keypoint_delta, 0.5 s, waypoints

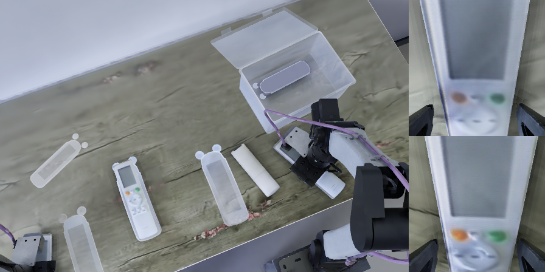R 270 1029 260, 0 100 -2, 68 1 73, 68. L -390 1026 -11, 0 100 -2, 100 0 8, 69. Camera 1047, 0 95 32, 100 0 0

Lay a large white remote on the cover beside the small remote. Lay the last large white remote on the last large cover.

R500500500509500509492499491 L500500499488499500514499502
